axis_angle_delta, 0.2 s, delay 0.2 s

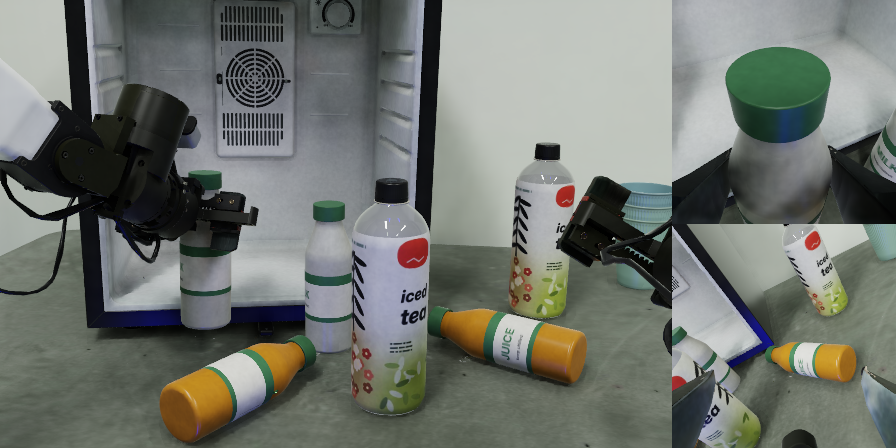R 231 -248 178, 94 27 -22, 12 -85 -51, 88. L 394 156 142, 88 -9 -47, -11 -99 -2, 56. Camera -339 -108 346, 96 15 -25, 16 -99 0

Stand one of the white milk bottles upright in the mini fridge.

left position: 0.7 0.5 2.0; rotation: -0.18 -0.55 0.82 4.3; gripper: 4.2
